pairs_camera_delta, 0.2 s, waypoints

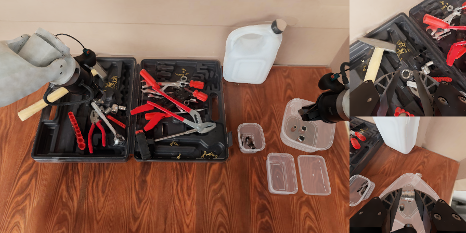R 368 -13 790, -18 4 98, 92 -35 19, 27. L -237 -73 848, 21 22 95, 79 54 -30, 30. Camera 788, 0 -47 -88

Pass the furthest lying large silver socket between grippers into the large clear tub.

R: position x=+6 y=+1 z=+4 rotation rx=+0.5 ry=-0.2 rz=+0.2 grip=-27 | L: position x=-4 y=+6 z=+10 rotation rx=-0.3 ry=-0.5 rz=+0.0 grip=-1
